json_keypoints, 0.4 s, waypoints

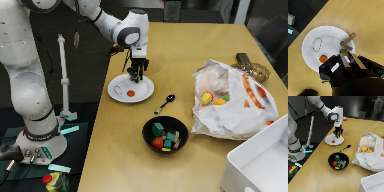R 405 275 28, 0 0 -100, 74 67 0, 27. Camera 322 -704 752, 9 76 -65, 99 -11 1
{"arm": {"points": [404.8, 275.3, 147.6, 387.9, 259.6, 27.6, 422.6, 291.0, 27.7]}}

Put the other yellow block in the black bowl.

{"arm": {"points": [403.8, 272.4, 189.0, 395.7, 265.8, 69.0, 410.5, 279.2, 68.9]}}
